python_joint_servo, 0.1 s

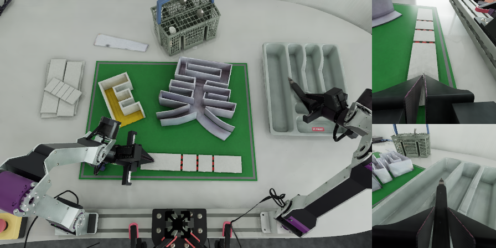R joints -38 115 56 -2 -50 -54, 395 -426 67, 71 42 -57, 51 -86 0, 21. L joints -20 97 25 -2 43 67, 190 96 22, -3 -71 -70, -100 4 1, 0. Camera 0 -6 861, 35 -2 -94, -1 -100 1
right.servo_j([-0.659, 2.003, 0.979, -0.033, -0.871, -0.942])
right.gripper.move(0.021)
left.servo_j([-0.347, 1.692, 0.444, -0.043, 0.745, 1.167])
left.gripper.move(0.000)

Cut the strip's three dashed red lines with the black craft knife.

right.servo_j([-0.661, 1.967, 0.994, -0.097, -0.866, -0.947])
right.gripper.move(0.000)
left.servo_j([-0.347, 1.691, 0.444, -0.043, 0.743, 1.167])
